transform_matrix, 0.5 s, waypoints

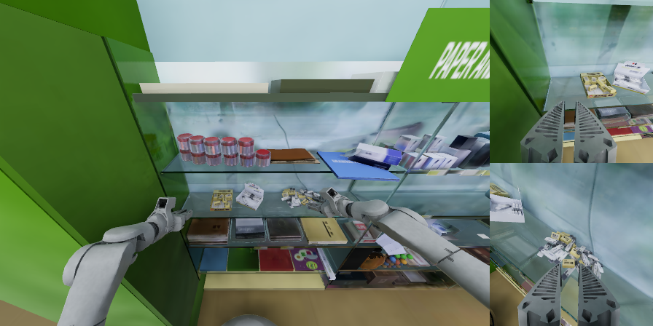R 618 -353 59, 77 19 -61, 48 -80 35, 43. L 521 302 98, 81 -8 -59, -10 -99 0, 25. Base. Camera 58 25 638, 87 0 -50, -1 -100 0
right matrix: 0.426 0.481 0.767 0.618 0.562 -0.804 0.193 -0.353 0.709 0.349 -0.613 0.059; gripper: 0.043
left matrix: 0.584 -0.103 0.805 0.521 -0.062 -0.995 -0.082 0.302 0.809 -0.002 -0.587 0.098; gripper: 0.025
base: 0.000 0.000 0.000

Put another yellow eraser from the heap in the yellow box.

right matrix: 0.434 0.489 0.756 0.616 0.558 -0.805 0.200 -0.348 0.707 0.335 -0.623 0.050; gripper: 0.044
left matrix: 0.585 -0.101 0.805 0.521 -0.061 -0.995 -0.080 0.302 0.809 -0.003 -0.588 0.098
